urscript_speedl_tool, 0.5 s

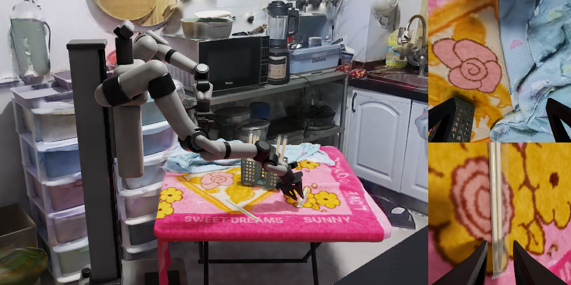R 328 845 1704, 50 86 10, 83 -44 -33, 25. L -45 671 1987, -1 100 1, -16 -1 99, 89. Camera 871, 0 34 94, 100 0 0

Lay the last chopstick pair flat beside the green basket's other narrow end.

speedl(in_tool([-0.013, 0.007, -0.096, 0.05, 0.02, -0.07]), a=5) # right
rq_move(182) # right
speedl(in_tool([0.000, 0.000, 0.000, 0.00, 0.00, 0.00]), a=5) # left
rq_move(3) # left
